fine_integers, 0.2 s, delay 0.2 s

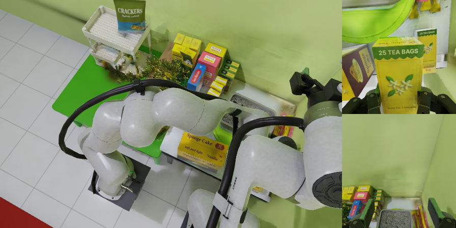R 370 -290 741, 91 0 -42, 0 -100 0, 91. L 264 -322 193, 4 1 -100, -8 -100 -2, 54. Camera -68 -78 1239, 35 17 -92, 43 -90 0
36983,-28975,74141,26469,-86,16911,9080,26423,-32246,19345,-31249,1299,-551,5448

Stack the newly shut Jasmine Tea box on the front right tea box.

36987,-28977,74151,26483,-98,16908,9080,26354,-38314,14923,-31406,398,49,5356
